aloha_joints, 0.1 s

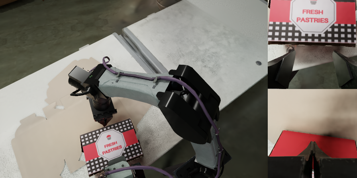R joints 28 118 88 -54 -8 41, 316 -7 54, 3 17 -98, -22 -96 -17, 0. L joints -85 66 31 -30 -53 -60, 136 26 93, 82 -18 -54, -21 -98 1, 78. Camera 99 -1 685, 39 -25 -89, -54 -84 0
[-1.477, 1.146, 0.542, -0.530, -0.928, -1.049, 0.89, 0.494, 2.055, 1.533, -0.944, -0.137, 0.723, 0.00]

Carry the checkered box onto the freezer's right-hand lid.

[-1.469, 1.142, 0.538, -0.535, -0.917, -1.033, 0.89, 0.494, 2.053, 1.522, -0.938, -0.140, 0.723, 0.00]
